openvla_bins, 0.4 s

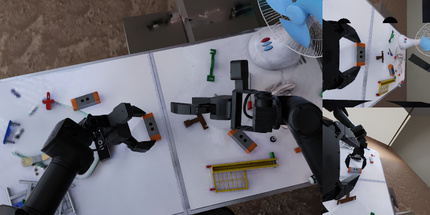R 47 -10 966, -81 -6 59, 59 -14 80, 107. L -38 70 1128, 66 2 75, 33 89 -32, 96. Camera 1112, 0 -34 -94

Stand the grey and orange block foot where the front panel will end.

128 128 128 128 128 128 253 127 129 132 128 126 127 129
